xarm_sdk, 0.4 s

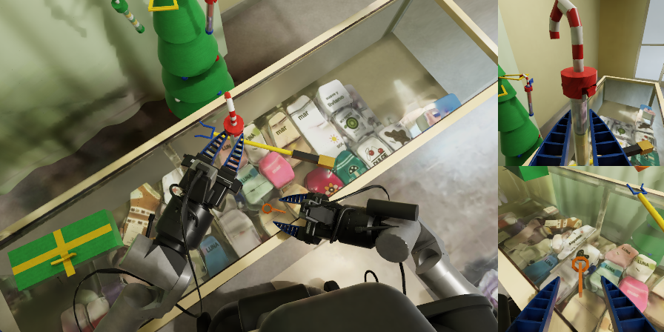R 276 -79 10, 43 73 -53, 86 -51 0, 54. L 418 1 250, 73 -68 -1, -68 -73 1, 22. Camera 186 31 910, 25 -6 -97, -25 -97 0
right.set_servo_cartesian([276.0, -79.0, 9.6, -179.9, -58.0, 59.6])
right.set_gripper_position(452)
left.set_servo_cartesian([417.9, 0.8, 250.3, 152.3, -89.2, -15.0])
left.set_gripper_position(182)

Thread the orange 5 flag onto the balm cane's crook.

right.set_servo_cartesian([277.1, -78.5, 9.8, -180.2, -58.1, 59.8])
right.set_gripper_position(116)
left.set_servo_cartesian([418.0, 0.9, 250.4, 151.4, -89.1, -14.1])
left.set_gripper_position(0)
